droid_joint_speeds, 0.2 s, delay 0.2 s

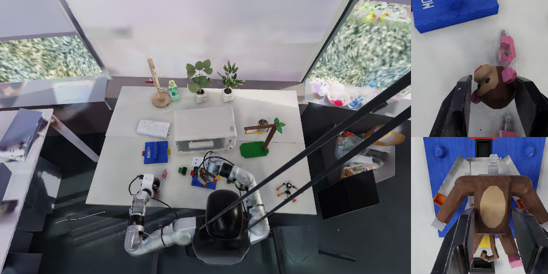R joints -101 -6 73 32 36 73 49, 294 65 63, 3 19 -98, 99 -14 0, 32. L joints 33 71 29 -12 -63 27 -18, 234 324 49, 73 -11 -68, -17 -98 -3, 33. Camera -84 47 1137, 47 3 -88, 5 -100 -1

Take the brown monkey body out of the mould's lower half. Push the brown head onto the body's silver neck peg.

[0.06, -0.92, 0.07, -0.86, 0.03, -0.45, 0.33, 1.00, 0.08, -0.20, -0.20, -0.31, 0.42, -0.42, -0.02, 1.00]
